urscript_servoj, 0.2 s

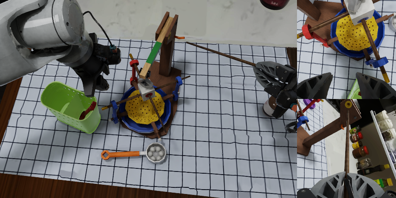R joints -39 13 20 -124 21 -15 6, 432 -243 274, 72 60 -35, 54 -18 82, 5. L joints -6 -36 3 -109 -26 56 -63, 413 121 206, 14 -22 -96, -99 -9 -12, 31. Camera 88 -12 806, 42 3 -91, 8 -100 0
servoj([-0.6726, 0.2184, 0.3479, -2.1644, 0.3656, -0.2543, 0.1116]) # right
rq_move(238) # right
servoj([-0.1008, -0.6298, 0.0485, -1.9022, -0.4480, 0.9759, -1.1039]) # left
rq_move(154) # left

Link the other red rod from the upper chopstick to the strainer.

rq_move(255) # right
servoj([-0.2108, -0.7001, 0.1608, -1.9040, -0.3497, 0.9832, -1.2343]) # left
rq_move(138) # left
